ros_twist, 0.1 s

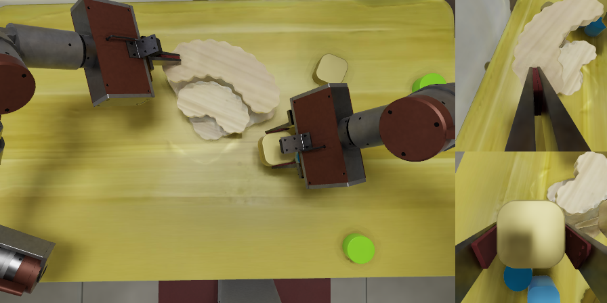R 408 -37 104, -11 55 -83, 98 18 -1, 58. L 564 157 133, 17 -63 -76, -97 -26 -1, 0. Camera 377 50 742, 4 1 -100, 1 -100 -1

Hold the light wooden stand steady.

right_twist: {linear: {x: 0.104, y: 0.205, z: 0.089}, angular: {x: -0.12, y: -0.12, z: 0.60}}
right_gripper: {position: 0.044}
left_twist: {linear: {x: 0.000, y: 0.000, z: 0.000}, angular: {x: 0.00, y: 0.00, z: 0.00}}
left_gripper: {position: 0.000}
